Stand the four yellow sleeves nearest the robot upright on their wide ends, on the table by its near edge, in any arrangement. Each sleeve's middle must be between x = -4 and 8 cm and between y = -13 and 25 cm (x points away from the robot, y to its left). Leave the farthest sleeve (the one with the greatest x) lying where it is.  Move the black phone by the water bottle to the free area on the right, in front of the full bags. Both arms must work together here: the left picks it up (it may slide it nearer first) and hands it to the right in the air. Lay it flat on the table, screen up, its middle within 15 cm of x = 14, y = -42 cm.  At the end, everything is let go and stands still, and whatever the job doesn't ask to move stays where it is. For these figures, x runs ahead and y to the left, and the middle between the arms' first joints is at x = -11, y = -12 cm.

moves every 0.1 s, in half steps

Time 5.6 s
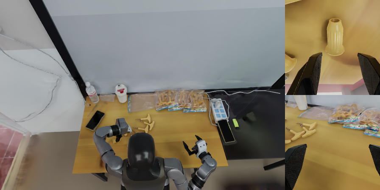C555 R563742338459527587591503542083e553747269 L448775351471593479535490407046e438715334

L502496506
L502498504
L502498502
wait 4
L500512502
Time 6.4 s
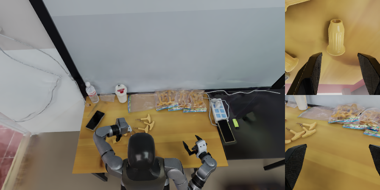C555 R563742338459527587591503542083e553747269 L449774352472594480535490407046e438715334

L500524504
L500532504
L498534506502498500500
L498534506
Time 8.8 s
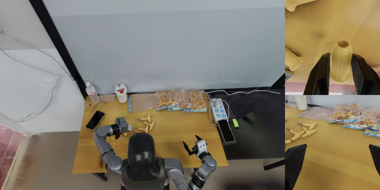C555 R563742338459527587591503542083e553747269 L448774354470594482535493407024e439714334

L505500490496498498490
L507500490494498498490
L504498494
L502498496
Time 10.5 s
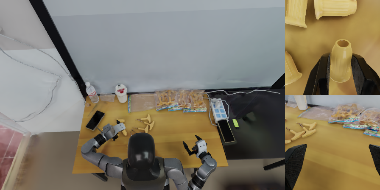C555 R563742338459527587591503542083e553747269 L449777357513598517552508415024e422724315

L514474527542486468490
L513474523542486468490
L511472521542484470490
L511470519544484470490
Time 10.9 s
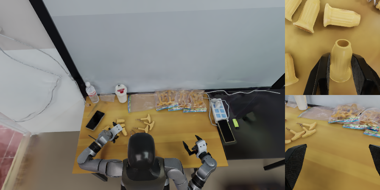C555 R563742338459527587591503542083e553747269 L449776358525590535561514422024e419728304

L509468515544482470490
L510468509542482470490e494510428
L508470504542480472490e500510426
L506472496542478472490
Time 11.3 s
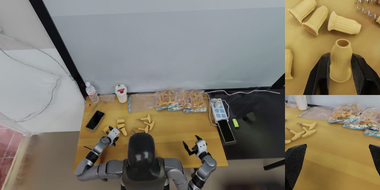C555 R563742338459527587591503542083e553747269 L450775357534574559575517436024e418731289

L505474490540478474490
L499474486537478478490
L494476492529486490490
L497480486524488493490
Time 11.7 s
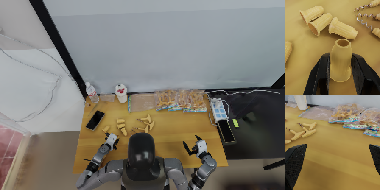C555 R563742338459527587591503542083e553747269 L450773353534558574585514450024e422735276

L497486480523486491490
L498490470523482489490
L499488482518490495490
L497492478514490497490
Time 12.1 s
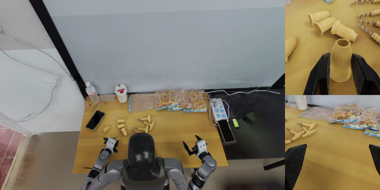C555 R563742338459527587591503542083e553747269 L449772350530547583591513460024e426736268

L498496472512488495490
L498500462512484493490
L502498468512488493490
L504498466512488495490
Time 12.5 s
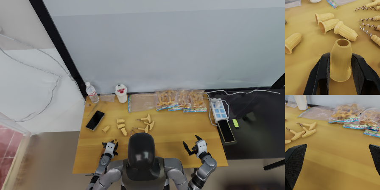C555 R563742338459527587591503542083e553747269 L448772345524538589595511470024e431737262

L504500464512486495490
L504500458510484493490
L504500460510486493490
L504500462510486495490
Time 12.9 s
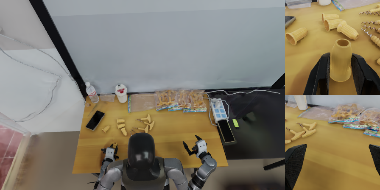C555 R563742338459527587591503542083e553747269 L447772340515531594598507482024e438737256

L506502464508488494490
L508504464506490494490
L510504467506490496490e539496476
L510504469504490496490e537496478
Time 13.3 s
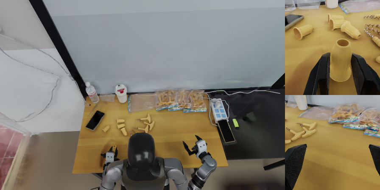C555 R563742338459527587591503542083e553747269 L447773336507525597600504491024e443737253

L510504471502494498490
L511506475502496498490
L511508477502496498490
L511510477500496498490
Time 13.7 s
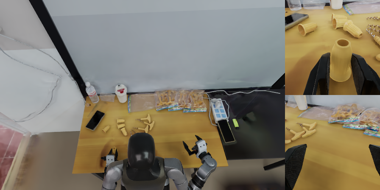C555 R563742338459527587591503542083e553747269 L446773333503522597600503496024e447738252

L511510479500498498490
L513508481500498498490
L513508481500498498490
L513506481
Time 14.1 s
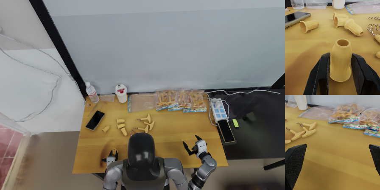C555 R563742338459527587591503542083e553747269 L446775332500521598600501500024e449739251

L513506481498498498490
L513504485
L513506487
L511510487
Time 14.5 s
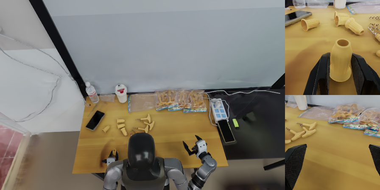C555 R563742338459527587591503542083e553747269 L446776331499520598600501501024e450739251

L513510487
L513510489
L513510489
L513510489
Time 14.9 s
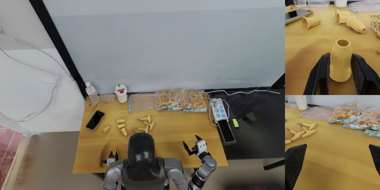C555 R563742338459527587591503542083e553747269 L446778331498520598600501502024e450740252

L515508489
L515506489
L515504489
L515502489
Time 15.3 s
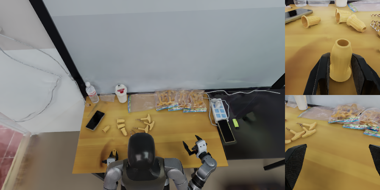C555 R563742338459527587591503542083e553747269 L446778331498520598600501502024e451741252

L515502487
L515502487
L511502491
L506502494498502500522
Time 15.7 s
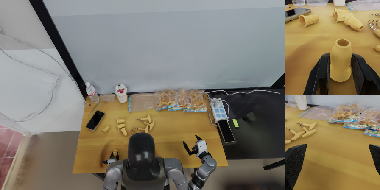C555 R563742338459527587591503542083e553747269 L447778330499521598600501501028e451740252

L504502496500500500522
L502500498500500500514
hold
hold
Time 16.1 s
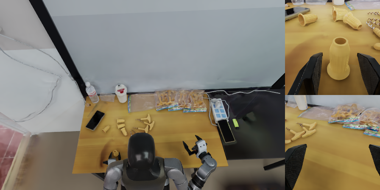C555 R563742338459527587591503542083e553747269 L448779329499521598600501501045e451740252

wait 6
L502464506502508506500
L503430510501516510500
L507426520503526520500
L508442531505530524500
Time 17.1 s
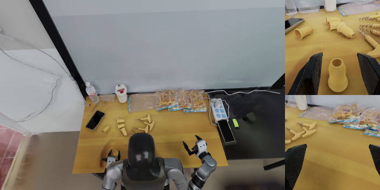C555 R563742338459527587591503542083e553747269 L449770330508522597599507490045e447734249

L508462535504532526500
L510472533502534528500
L510480533502534530500
L508486533502532530500
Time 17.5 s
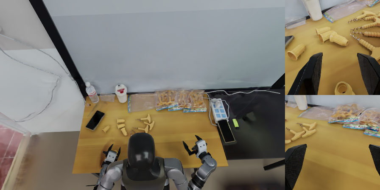C555 R563742338459527587591503542083e553747269 L452765337527524593591525467045e437733254

L503490522503520522500
L503494522501520522500
L504494526500526526500
L503494522501522520500
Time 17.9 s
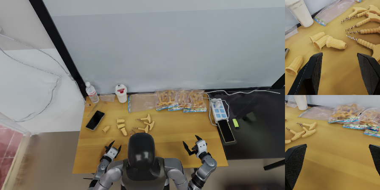C555 R563742338459527587591503542083e553747269 L453764341538529588581536453045e432733258

L501496524501520520500e483508523
L502496528501524524500e478508531
L501496524503518522500
L501498522501520524500
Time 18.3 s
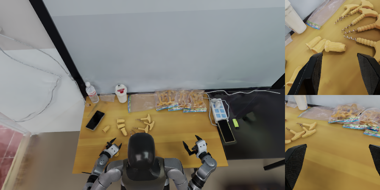C555 R563742338459527587591503542083e553747269 L455764344546535582569544443045e428733263

L502498528500524528500
L501496524501518522500
L499500524501518522500
L500502526500522528500
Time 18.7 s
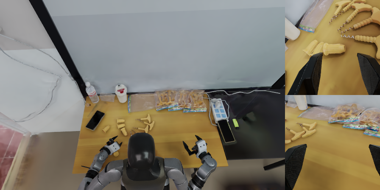C555 R563742338459527587591503542083e553747269 L457764348552542575553552433045e424733270

L502504532500528536500
L500510530498526536500
L498510530498526536500
L498510530498526538500
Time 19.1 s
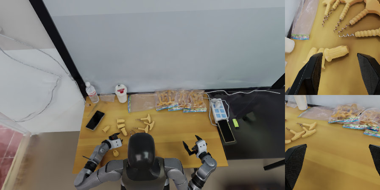C555 R563742338459527587591503542083e553747269 L459765352555553565531559426045e419731279

L496512528496526538500
L494512528496526538500
L493512526498524538500
L493512526498524540500
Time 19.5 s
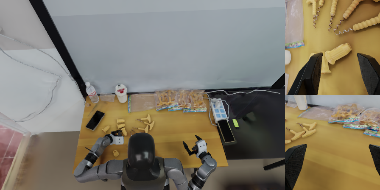C555 R563742338459527587591503542083e553747269 L460768356552568552500561421045e417730290

L493510524498524540500
L493508524498524540500
L491510523498522540500
L489508523500522542500
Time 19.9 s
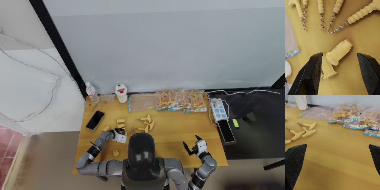C555 R563742338459527587591503542083e553747269 L461770359543580541472555421045e418729299

L491506523500522542500
L491504523500520540500
L489500521500512526500
L489498519500510526500
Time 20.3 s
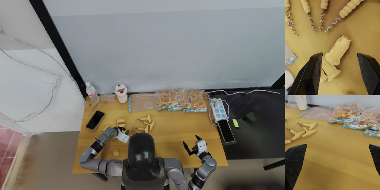C555 R563742338459527587591503542083e553747269 L462773360531589533452545425045e420730306

L491496523502514528500
L495490526504512526500
L491494523504512526500
L493492524505512524500
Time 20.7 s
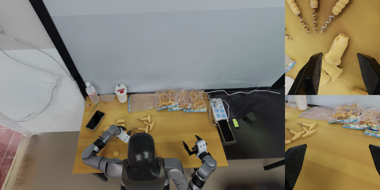C555 R563742338459527587591503542083e553747269 L462774361520594529438535430045e422730311

L495490526504512526500
L495492524504512526500
L495490526504512528500
L493490526504514528500
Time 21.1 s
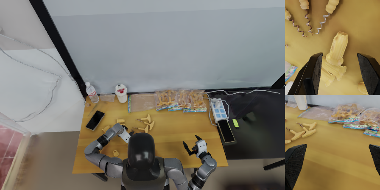C555 R563742338459527587591503542083e553747269 L462775362507596526426523436045e425731316

L495490526506514528500
L495490526506514528500
L495488526506512526500e516476533
L495488526504512528500e518470537
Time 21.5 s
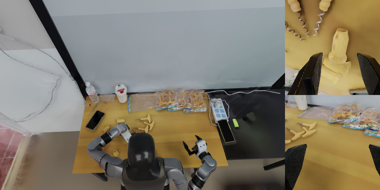C555 R563742338459527587591503542083e553747269 L462776364494596526417510445045e429730322

L495492522502514530500
L497494520503512524500
L495488522505506514500
L497482522508500506500
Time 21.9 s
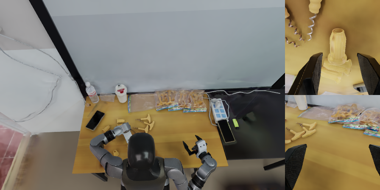C555 R563742338459527587591503542083e553747269 L462777363484596525413497451045e431728325

L501478522510498501500
L501478524510498499500
L503478524510498499500
L503478522510498499500
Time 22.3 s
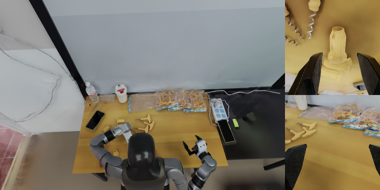C555 R563742338459527587591503542083e553747269 L462777364483595526413497451045e431728326

L501482518508496498500
L501488512
L500492506
L500496504
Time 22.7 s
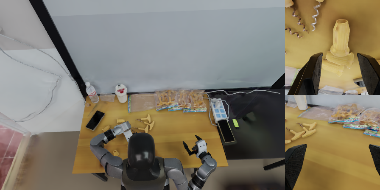C555 R563742338459527587591503542083e553747269 L462775366483594528413499450045e431727326

hold
hold
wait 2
L500512498
L500524496
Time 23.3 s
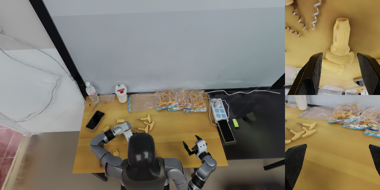C555 R563742338459527587591503542083e553747269 L462775366483594529413500450045e432728326

L498534494
L498536492
L498536494e502498502
L498536496e504496504
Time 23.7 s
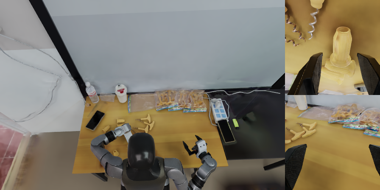C555 R563742338459527587591503542083e553747269 L462780366483594530413500450045e432729325

L496530494
L499530490
L502528492
L500522494496500500491
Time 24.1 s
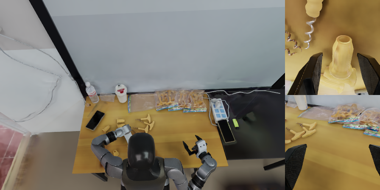C555 R563742338459527587591503542083e553747269 L462785366483594529414500450043e432729326

L498512496498500502491
L498508496498500500472
L500506496498502500476
L498506496498502500488
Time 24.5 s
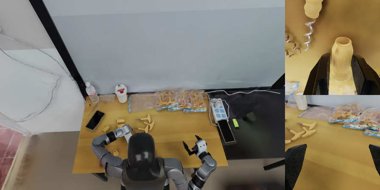C555 R563742338459527587591503542083e553747269 L462785366483594529414500450025e433730326

L498506496498502500490
L498506494498500500490
L498506494498500500490
L498488494
